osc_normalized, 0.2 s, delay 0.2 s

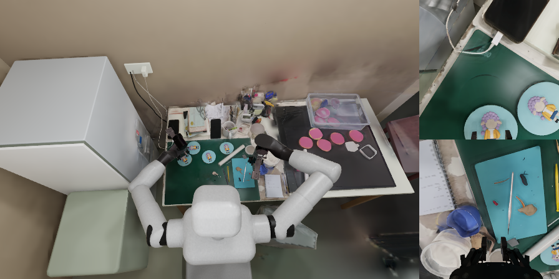R 396 -255 130, 1 1 -100, 28 96 1, 21. L 513 194 54, 12 8 -99, 55 -83 0, 45. Camera -90 19 1364, 48 -1 -88, -6 -100 -2

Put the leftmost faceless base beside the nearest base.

[0.000, 0.000, 0.000, 0.000, 0.000, 0.000, 0.41, 0.008, 0.011, -0.032, 0.000, 0.000, 0.000, -0.24]
